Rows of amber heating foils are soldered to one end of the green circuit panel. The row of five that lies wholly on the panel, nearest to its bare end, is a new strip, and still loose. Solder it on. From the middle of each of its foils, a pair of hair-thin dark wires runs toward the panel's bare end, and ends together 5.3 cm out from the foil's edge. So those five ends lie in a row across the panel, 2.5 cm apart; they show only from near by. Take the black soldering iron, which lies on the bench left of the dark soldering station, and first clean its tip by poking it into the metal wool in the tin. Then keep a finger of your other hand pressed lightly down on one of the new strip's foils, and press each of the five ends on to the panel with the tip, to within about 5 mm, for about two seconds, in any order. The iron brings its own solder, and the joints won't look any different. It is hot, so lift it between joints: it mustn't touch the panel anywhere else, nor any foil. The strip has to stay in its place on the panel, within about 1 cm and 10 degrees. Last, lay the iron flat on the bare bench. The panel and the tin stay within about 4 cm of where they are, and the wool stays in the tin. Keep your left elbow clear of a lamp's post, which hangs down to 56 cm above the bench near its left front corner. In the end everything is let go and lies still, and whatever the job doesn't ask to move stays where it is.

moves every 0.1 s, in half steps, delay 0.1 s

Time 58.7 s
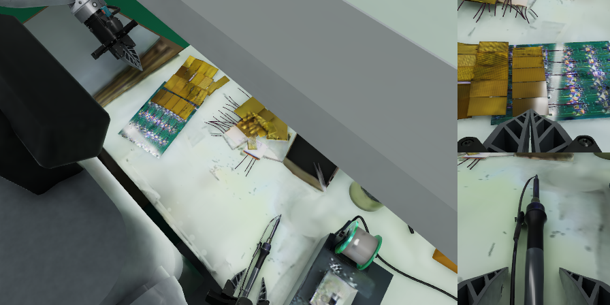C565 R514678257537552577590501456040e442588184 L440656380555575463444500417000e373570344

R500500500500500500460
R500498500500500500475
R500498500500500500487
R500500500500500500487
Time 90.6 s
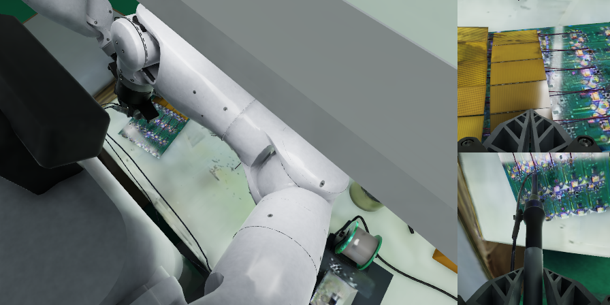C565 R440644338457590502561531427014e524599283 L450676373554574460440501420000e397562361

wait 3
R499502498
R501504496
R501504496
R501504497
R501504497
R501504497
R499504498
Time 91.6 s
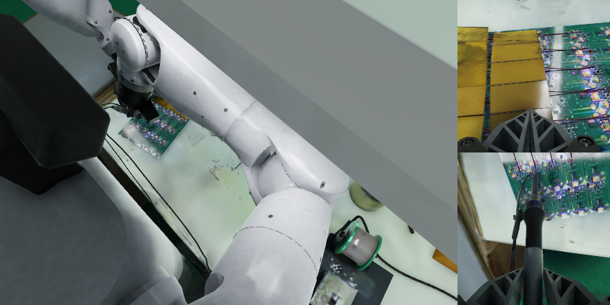C565 R440644338457590503561531427014e524599283 L450676373554574460440501420000e397562361

hold
R500504500
hold
hold
R500504500
R500504500
hold
R500500500
hold
hold
hold
R500502500
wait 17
R500494500
R500486500
R494480506
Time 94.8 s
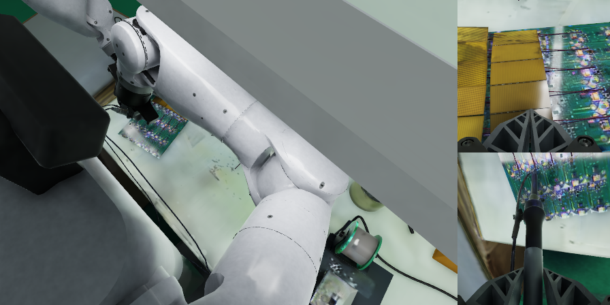C565 R439645338457590503560531427014e523599283 L450676373554574460440501420000e397562361

R485476512501496502490
R476482517
R474492517501496502490
R483498512
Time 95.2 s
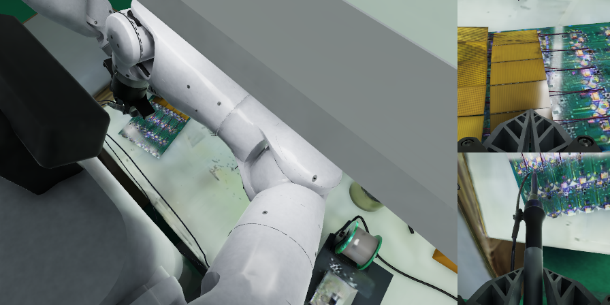C565 R437643340457590501562531428014e521598285 L450676373554574460440501420000e397562361

R489502506
R494502502
R496500501
R496496501
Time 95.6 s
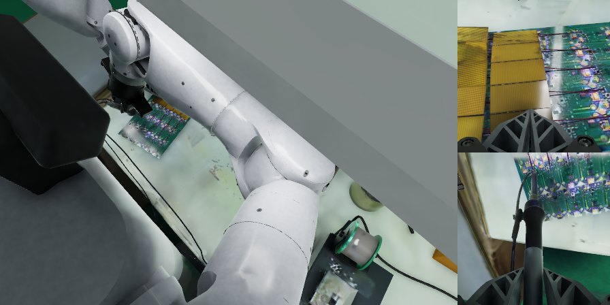C565 R436644341457590501562531428014e519598286 L450676373554574460440501420000e397562361

R496496499
R496494499
R496494499
R498494501
R498496501
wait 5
R502502499
R504504501
R504504501
R504506501
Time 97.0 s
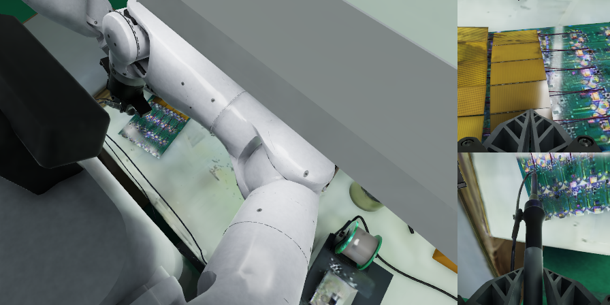C565 R435644341456590501562532428014e519598286 L450676373554574460440501420000e397562361

R502506499
R502506499
R504506499
R504506499
R502508499
R502508499
R502506499
R502504499
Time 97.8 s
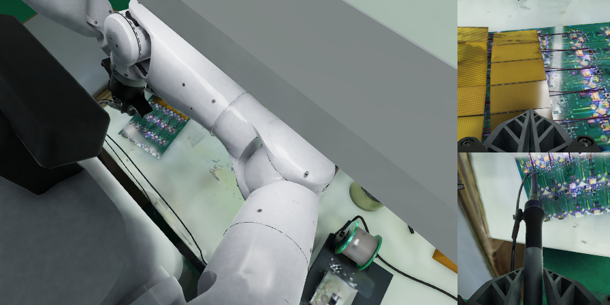C565 R436645341456590501562532428014e519598285 L450676373554574460440501420000e397562361

R502504499
R500500500
hold
hold
hold
R500502500
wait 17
R500480500
R497458499
R517456488513490495490 L498490501
R536464477529482492490 L496480501
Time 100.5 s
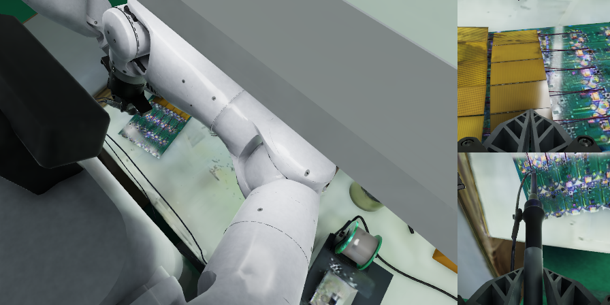C565 R436641340457590501563531429014e521597285 L449676373554574460440501420000e396561361

R564492465536476488490 L495458504
R577510459535474486490 L494442506
R585522453535474486490 L489434517501500497540
R586526455538474487490e602468427 L481436524501500496540
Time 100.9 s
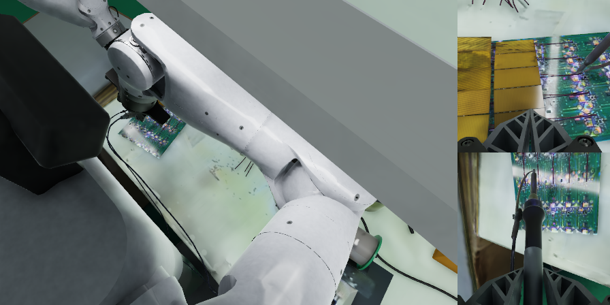C565 R448641334463591517576540449014e534596277 L447667374553575459439499420005e390559357

R589534450536476488490e598464415 L478444527501498496540
R595536450536476483490 L476454529501498497540
R587542446535478484490 L482468521502500499539
R580544445533478486490 L488480515502500499524
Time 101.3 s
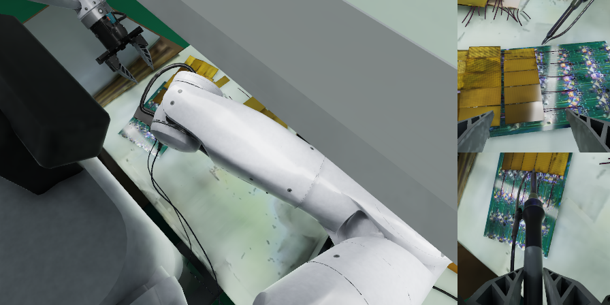C565 R464648326468587536587542476014e551592260 L442658378554574459440500420066e384557353

R576548444533478486490 L496490506500500500508
R571554442533480484490 L496496501
R562556440533480484490
R554558441531482485490
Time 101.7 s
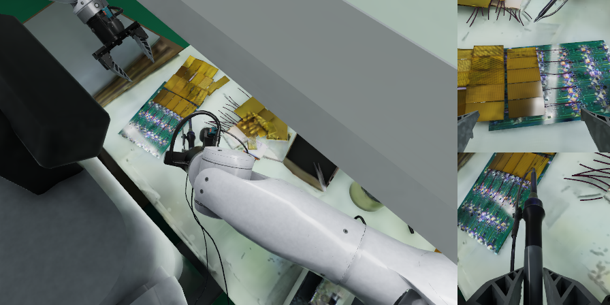C565 R478657317470578554594534503014e560590238 L441656380554574460440500420082e384555353

R547558446532484483490
R539558448531486481490
R528556454527488480490
R520552459525488481490
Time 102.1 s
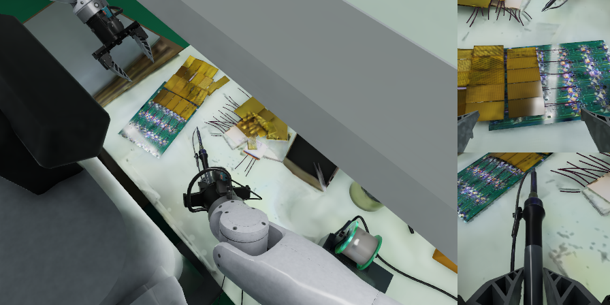C565 R487668308472566570596517522014e561590222 L441656380554574460440500420082e384555353

R508538470522490484490
R504532475516494486490
R502518487510496492490
R499512492505498496490
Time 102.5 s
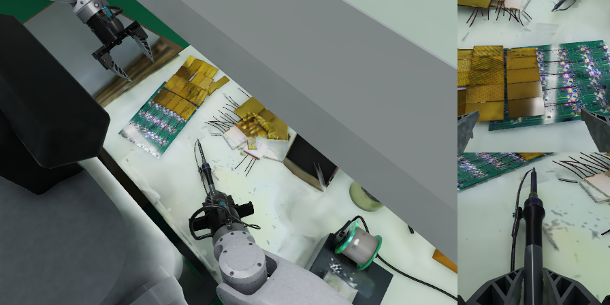C565 R489675302475558577595502530014e560592218 L441656379554574460440500420082e384555353

hold
hold
hold
hold
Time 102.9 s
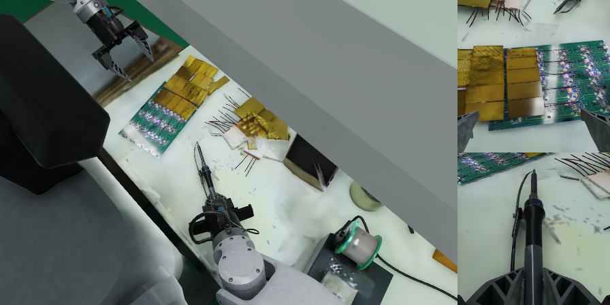C565 R489676302475557578595500530014e560593218 L441656379554574460440500420082e384555353

hold
R499502503
R498504501
hold
R501502502
R501504502
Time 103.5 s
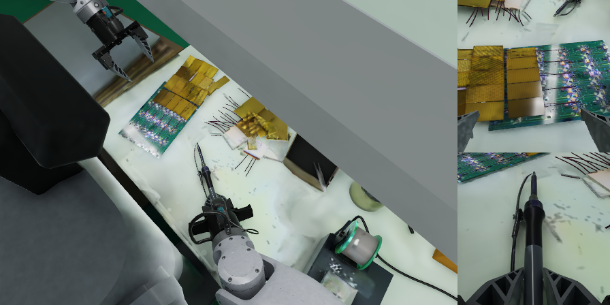C565 R489677302475557578595500530014e559594218 L441656379554574460440500420082e384555353

hold
R500504500
R500500500
hold
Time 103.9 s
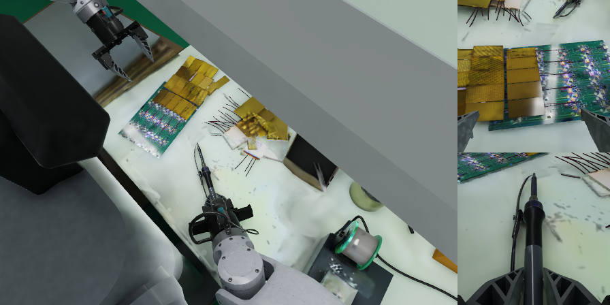C565 R489677302475557578595500530014e559594218 L441656379554574460440500420082e384555353

hold
hold
R500500500500500500527
R500500500500500500526
R500500500500500500520
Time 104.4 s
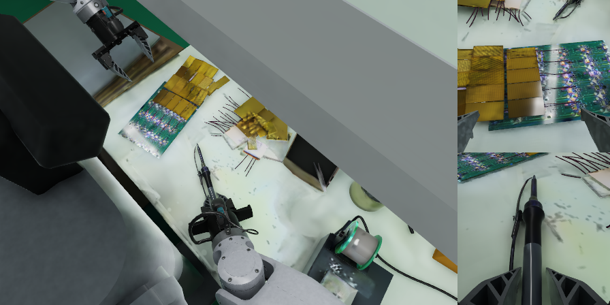C565 R489677302475557578595500530027e559594218 L441656379554574460440500420082e384555353

hold
hold
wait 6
R502486499
R501472497
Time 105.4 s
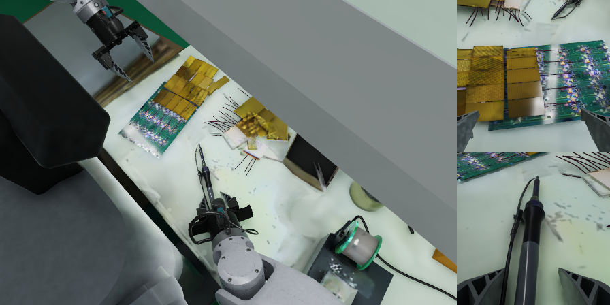C565 R489677302475557578595500530038e560594218 L441656379554574460440500420082e384555353

R502448499503500501519
R502434499504500501519
R503434503506500500510
R504442505507500502500
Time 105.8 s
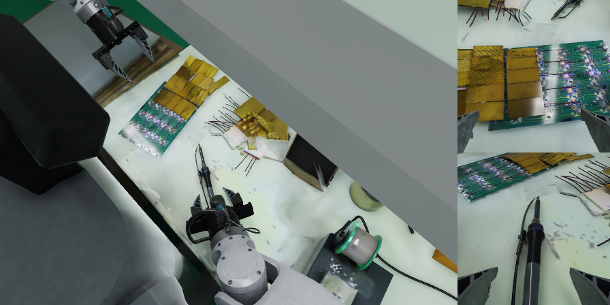C565 R489667301474556579595501530056e561589214 L441656379554574460440500420082e384555353

R504460505507500502500
R503474503
R501488502
R500494500
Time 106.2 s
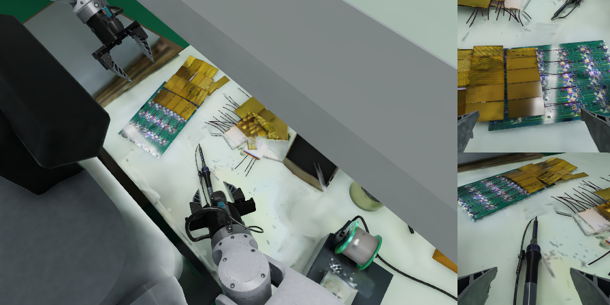C565 R489660302474553581595501530057e561586211 L441656379554574460440500420082e384555353

hold
hold
hold
hold
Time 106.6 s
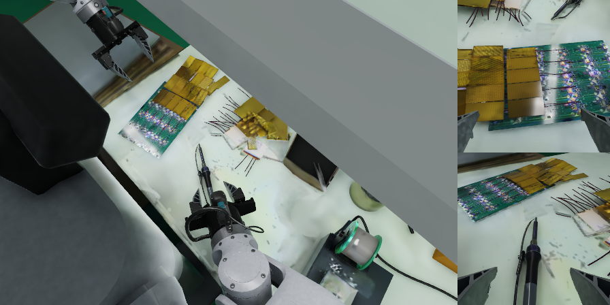C565 R489660302474553581595501530057e561586211 L441656379554574460440500420082e384555353

hold
hold
hold
hold
